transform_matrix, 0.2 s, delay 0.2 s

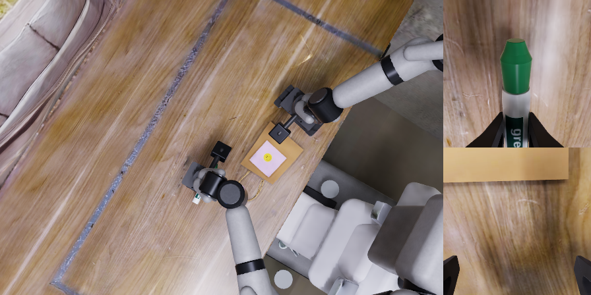R 372 -166 67, 0 0 -100, 97 -23 0, 88. L 497 122 63, 0 0 -100, -100 -2 0, 18. Camera 435 149 1375, 6 -10 -99, -87 -50 0
right matrix: 0.229 0.973 0.003 0.372 0.973 -0.229 -0.004 -0.166 -0.003 0.003 -1.000 0.067; gripper: 0.088
left matrix: 0.022 -1.000 0.000 0.497 -1.000 -0.022 -0.002 0.122 0.002 0.000 -1.000 0.063; gripper: 0.018

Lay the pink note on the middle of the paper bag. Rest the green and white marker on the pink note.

right matrix: 0.226 0.974 0.004 0.371 0.974 -0.226 -0.001 -0.180 0.000 0.004 -1.000 0.071; gripper: 0.089
left matrix: -0.001 -1.000 0.003 0.482 -1.000 0.001 0.002 0.105 -0.002 -0.003 -1.000 0.061; gripper: 0.014
